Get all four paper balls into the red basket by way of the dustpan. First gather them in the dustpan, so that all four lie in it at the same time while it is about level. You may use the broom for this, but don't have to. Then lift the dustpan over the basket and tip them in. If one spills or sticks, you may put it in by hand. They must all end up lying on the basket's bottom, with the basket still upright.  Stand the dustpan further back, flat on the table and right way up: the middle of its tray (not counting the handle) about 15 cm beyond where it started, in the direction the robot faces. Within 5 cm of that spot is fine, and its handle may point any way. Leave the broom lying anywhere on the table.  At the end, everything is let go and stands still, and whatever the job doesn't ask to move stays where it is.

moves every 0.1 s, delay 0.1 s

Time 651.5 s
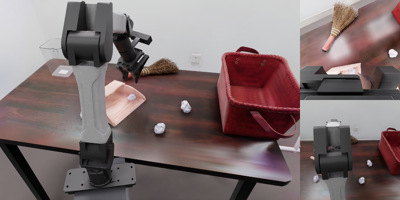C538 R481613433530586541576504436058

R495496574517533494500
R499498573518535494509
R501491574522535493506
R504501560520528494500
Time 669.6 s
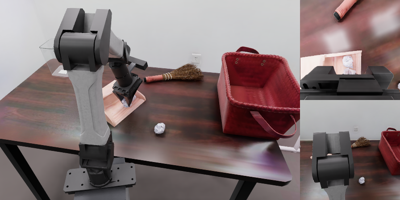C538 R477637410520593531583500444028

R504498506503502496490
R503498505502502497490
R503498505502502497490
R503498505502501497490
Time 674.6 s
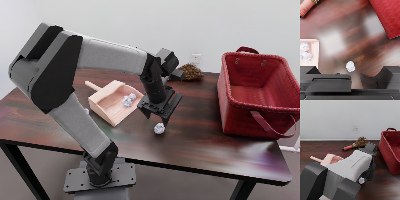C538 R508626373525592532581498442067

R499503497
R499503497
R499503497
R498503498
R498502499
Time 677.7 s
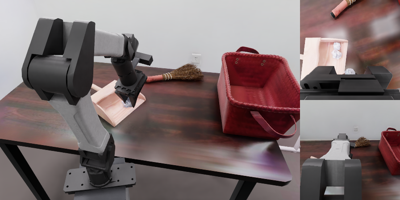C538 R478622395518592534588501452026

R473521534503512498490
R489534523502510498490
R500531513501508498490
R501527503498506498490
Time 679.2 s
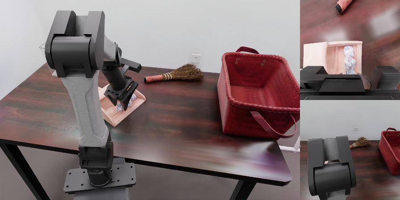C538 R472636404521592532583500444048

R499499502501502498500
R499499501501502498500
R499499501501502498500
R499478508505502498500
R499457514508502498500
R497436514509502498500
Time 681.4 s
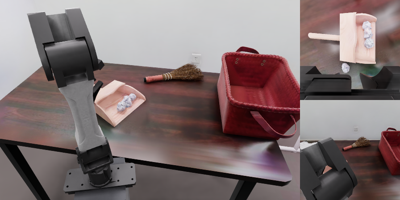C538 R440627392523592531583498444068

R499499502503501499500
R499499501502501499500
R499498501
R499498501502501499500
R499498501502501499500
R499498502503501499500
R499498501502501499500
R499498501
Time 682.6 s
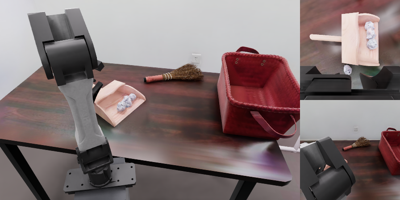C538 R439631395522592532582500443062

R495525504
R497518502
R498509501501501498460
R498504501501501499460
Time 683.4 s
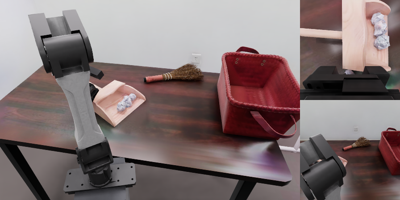C538 R437639396523592532582499443021

R499500501501501499480
R498478505504501501490
R496456508507500502490
R500433507508500503490
R501415510511500506490
R525428505507500507490
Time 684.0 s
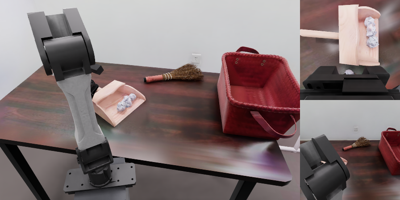C538 R439626393525592529582496443021

R548450499502499508490
R566481493494499507490
R568500488490495508490
R546524491489491507490
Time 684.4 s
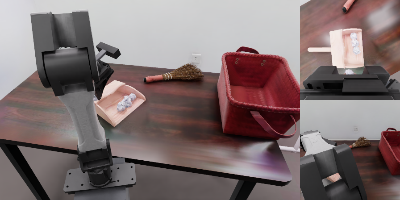C538 R460616393522594525576500435021

R524540498490489506490
R504544507494489505490
R498545506494492504490
R499533504497496503490
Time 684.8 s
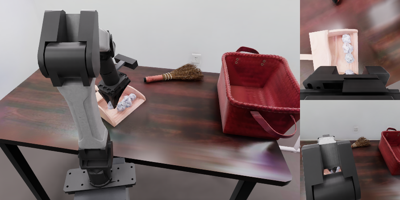C538 R466630395517597520581498441021

R500523504498498502490
R501512501
R501505500
R501502499
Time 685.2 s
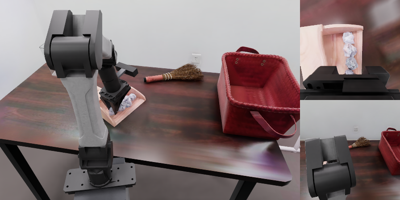C538 R465636396516597519581498442021

hold
hold
hold
hold
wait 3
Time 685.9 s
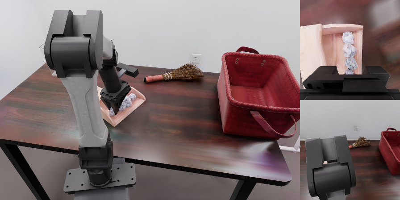C538 R466636396515597519582499442021

hold
hold
R500500500500500500529
R500500500500500500529
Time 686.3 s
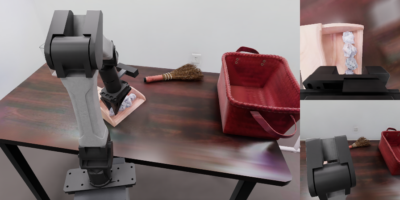C538 R466636396514597519582499442023

R500500500500500500526
R500500500500500500505
hold
hold
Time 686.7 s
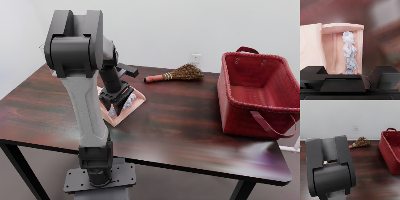C538 R465636396514597519582499443049

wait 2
R500478506504500500500
R500457512507500500500
R497438516509495496500
R494424526513491493500
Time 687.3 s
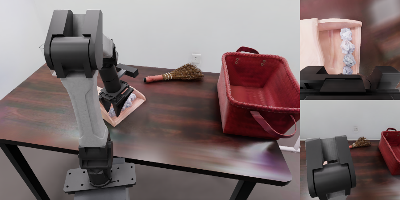C538 R466630394514598515582497443049

R490441528512483486500
R486465526508476480500
R486481521505473475505
R489486520504473473505
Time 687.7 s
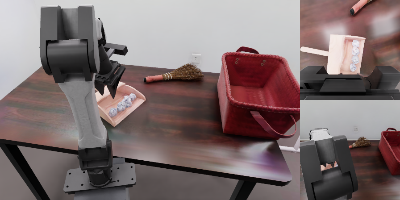C538 R460618401523594527592489462051

R490485522506473472505
R490482526508473472500
R490482525507472472500
R490484523506472471500
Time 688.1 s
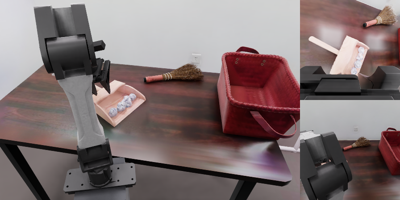C538 R456618406535586538593466490055

R490486520505471471505
R491487517504471470505
R492488515502471469505
R493490513501471468500
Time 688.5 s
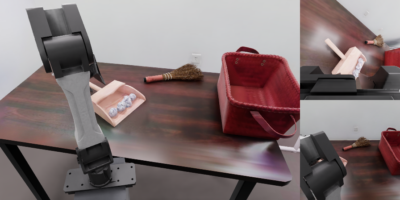C538 R450616413540573555582444514061

R491489514501471468500
R490488513501471468500
R489491513501471467505
R489494512500470466505
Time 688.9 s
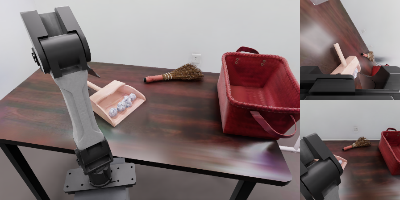C538 R445614420538559571559425531065

R493510509498477471500
R496525507497483475500
R499528503496490482500
R500524498495494487500
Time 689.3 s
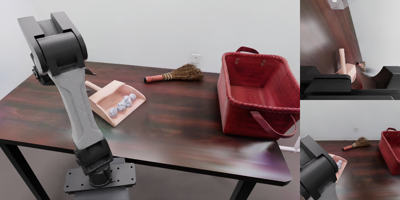C538 R443621424534551579535415540068

R498508498498497492500
R496499499501498496500
R496496499501499497500
R497497498
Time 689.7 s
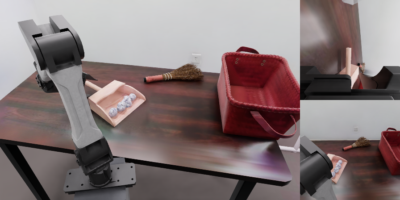C538 R443624424534552578530415543068

R497497498
R497497498
R497497497
R497497497
R497498498
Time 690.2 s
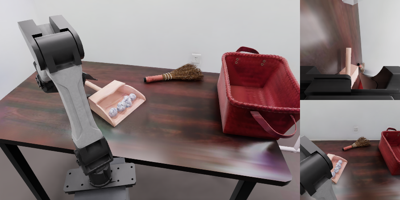C538 R443624424535551579529414543068

R497498498
R498498498
R497498498
R497498498
R497498498
R498498498
R498498498
R498499499
R499499499
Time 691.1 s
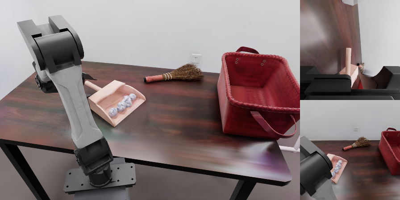C538 R443623424535551579528414543068

R498499499
R498499499
R498499499
R498499499
R499499499
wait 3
R502504506
R504510512
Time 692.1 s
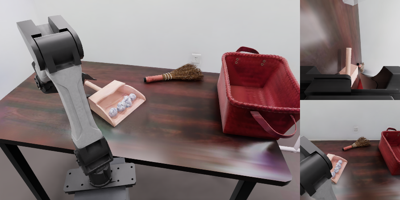C538 R443624424535550579528414543068

R506514520501500501477
R508514524501500501477
R508510522500500501491
R504505519500499502509
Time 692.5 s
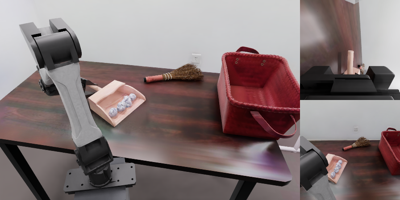C538 R445629428536549579527413542048

R499499515501499503460
R497495514502499504460
R497494513503499504471
R498497509502500504484
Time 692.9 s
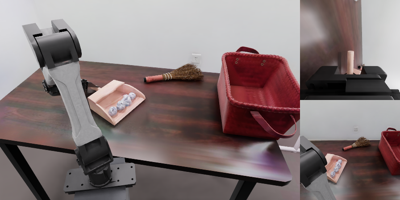C538 R445630430536550579526413542017

R499497509501500503484
R500497508501500503484
R498475511502500503490
R498454514503501502490
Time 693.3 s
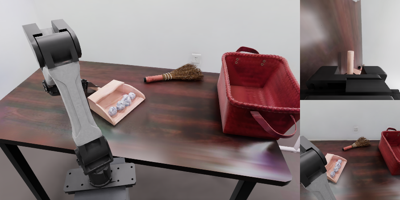C538 R445630430536550579525414544017

R501435515504501501490
R504416518507501501490
R518406518509502501490
R531406517509502500490
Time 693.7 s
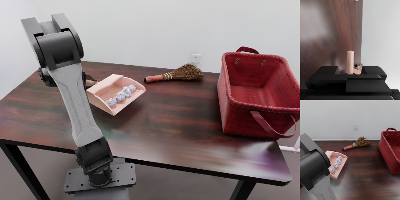C538 R446617431538554576522416549017

R549418512507501499490
R559428508505500498490
R563429508506498498490
R563426508506497498490
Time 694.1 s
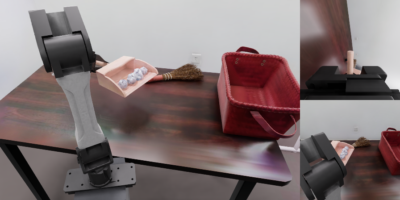C538 R463598433541552575523414546017

R563428507506495497490
R562428508506495497490
R563430509507494497490
R565433508507494497490
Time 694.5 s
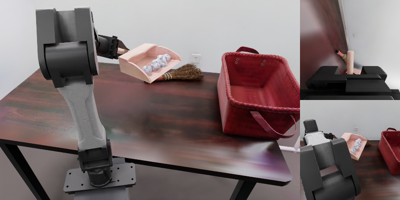C538 R486585434543552574523415547017

R567446510506493497490
R568457512504492496490
R568463513504492496490
R569467515504492495490
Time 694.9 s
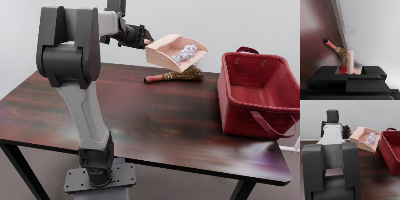C538 R510578435543552574523415547017

R569474515504491495490
R570475514504491495490
R571472515505491495490
R571467515506492494490
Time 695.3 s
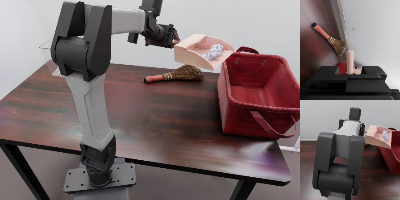C538 R535580436541555573523416550017

R567466514506492493490
R564468512506492493490
R554467510507493496490
R546465508509494498490
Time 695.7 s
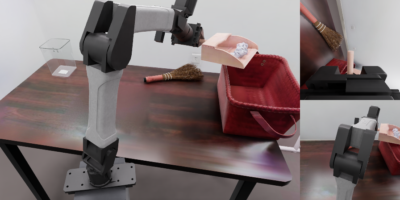C538 R557580439539555574523416550017

R533458505512494502490
R524453504515494505490
R516450501518495509490
R512450499520497512490
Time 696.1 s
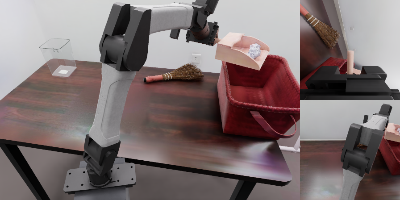C538 R567576439533553578529416545017

R510453497520497515490
R511456495520497516490
R513458493520497517490
R514460491519498518490
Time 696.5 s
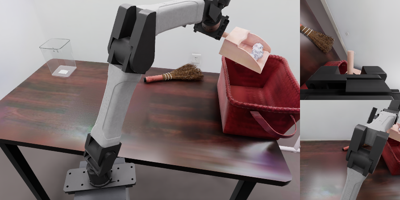C538 R571570437524546586545417532017

R514461489519497518490
R514462489519497518490
R515463487519497517490
R515465486519497517490
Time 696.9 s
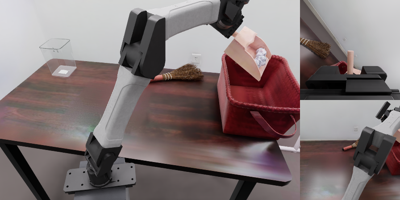C538 R577566433516537591562424520017

R513468487517496515490
R512468488516496513490
R507469491513496509490
R503470493511496505490
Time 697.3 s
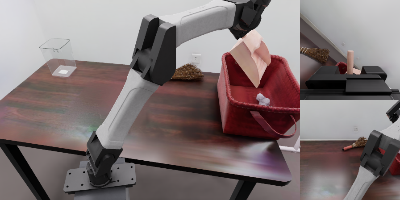C538 R583565430511529595575435511017

R497484499507496504490
R495497503504496504490
R496497502503497503490
R498497500503498501490
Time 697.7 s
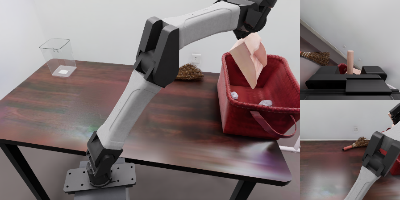C538 R582566430508527596579439510017

R500495498503498500490
R499492498503498500490
R499488497503498499490
R499488498503498499490
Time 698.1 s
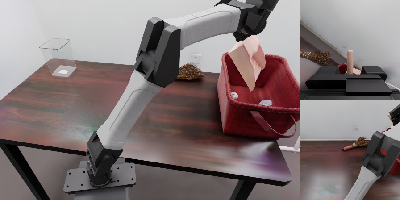C538 R582568430508527596580440511017

R499488498503498499490
R499488498503498499490
R499487497503498499490
R499486497503498498490
R499485497504498498490
R499485498504498498490
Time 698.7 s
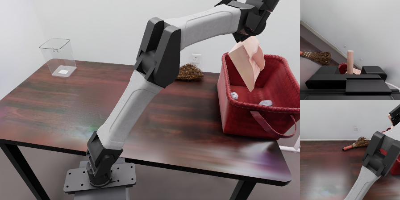C538 R582568430507528596580441511017

R499485498504498498490
R499485497503498498490
R499486497503498498490
R492469501501498490490
R484451504500498481490
R472439511496498470490
R461429517493498461490
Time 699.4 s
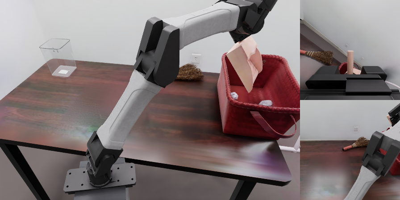C538 R579569431508534594578439516017

R444445516492496461490
R435454512494495461490
R429468502497495467490
R431483498498496474490
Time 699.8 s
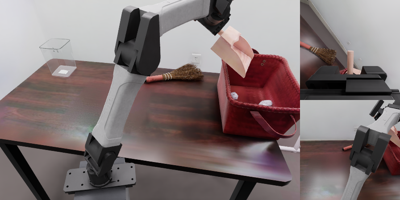C538 R557566441509543590556423531017

R435497498498497479490
R436503499498497481490
R436503500499497481490
R435499501501496481490
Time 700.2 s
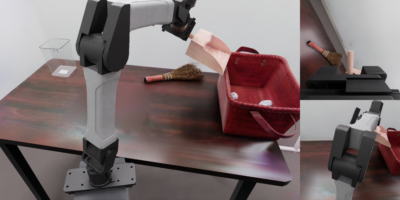C538 R532578444508549587542420542017

R436495501502497482490
R438494501503497483490
R440496501503498485490
R441499502503498486490
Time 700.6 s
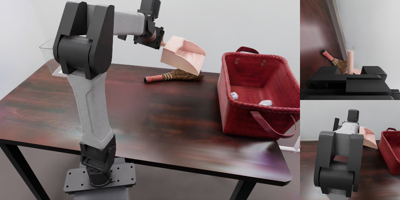C538 R506587448505552585528417549017

R442508504503499488490
R442515506502499490490
R442516505502500493490
R443518506502501495490
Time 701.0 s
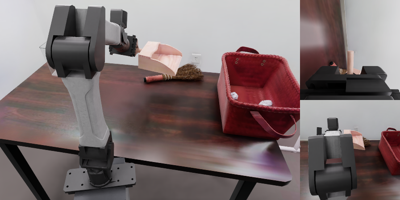C538 R481595451503553585515416552017

R443524506502501497490
R442528506502501498490
R441521510504501500490
R439513514505501501490
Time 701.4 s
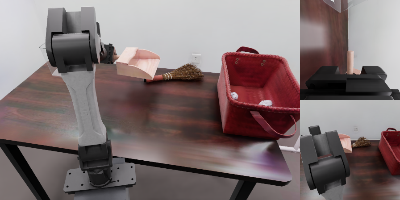C538 R457606454499554584509416554017

R443514514505502501490
R446512517507502502490
R464516514507503501490
R482523509505504501490
